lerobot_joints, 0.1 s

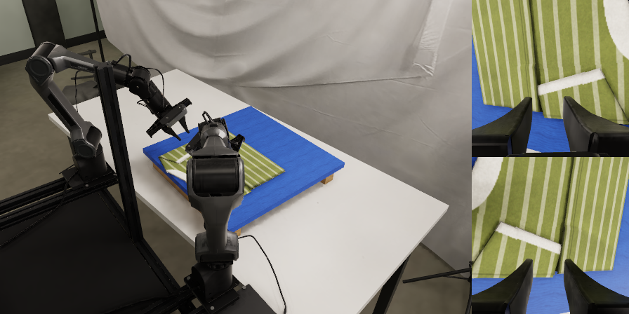R joints 56 67 -41 -14 42 -39, 202 -119 170, 42 25 -87, 90 5 44, 30. L joints -37 69 -46 6 42 58, 223 113 174, 42 -23 -88, -86 18 -47, 29. Camera -402 -759 866, 57 57 -60, 71 -70 1
{"right_j1.pos": 56.4, "right_j2.pos": 66.6, "right_j3.pos": -41.2, "right_j4.pos": -14.2, "right_j5.pos": 42.5, "right_j6.pos": -38.8, "right_grip.pos": 30, "left_j1.pos": -36.6, "left_j2.pos": 69.5, "left_j3.pos": -46.0, "left_j4.pos": 5.7, "left_j5.pos": 42.3, "left_j6.pos": 57.7, "left_grip.pos": 29}

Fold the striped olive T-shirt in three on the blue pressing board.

{"right_j1.pos": 50.3, "right_j2.pos": 69.1, "right_j3.pos": -44.1, "right_j4.pos": 4.7, "right_j5.pos": 49.8, "right_j6.pos": -58.1, "right_grip.pos": 28, "left_j1.pos": -33.5, "left_j2.pos": 71.8, "left_j3.pos": -48.2, "left_j4.pos": -6.5, "left_j5.pos": 52.3, "left_j6.pos": 70.0, "left_grip.pos": 28}
